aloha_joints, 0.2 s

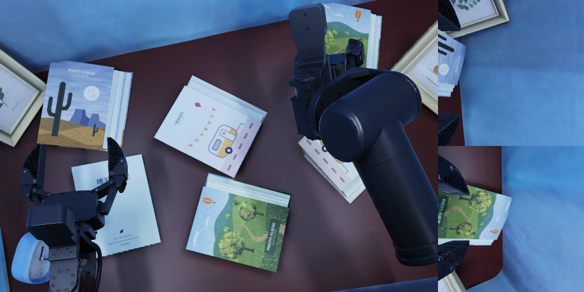R joints 0 -3 14 -109 -25 66 -56, 443 -239 127, 54 -45 -71, -23 -89 40, 63. L joints 37 22 -5 -114 14 -4 7, 373 237 190, 95 -12 -28, -13 -99 -2, 105. Camera 166 45 950, 18 -4 -98, -24 -97 0
[0.654, 0.378, -0.092, -1.997, 0.238, -0.074, 0.126, 1.00, -0.007, -0.059, 0.248, -1.908, -0.428, 1.149, -0.980, 0.60]

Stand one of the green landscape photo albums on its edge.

[0.653, 0.378, -0.092, -1.997, 0.238, -0.075, 0.126, 1.00, -0.096, -0.050, 0.267, -1.791, -0.488, 1.125, -1.066, 0.58]
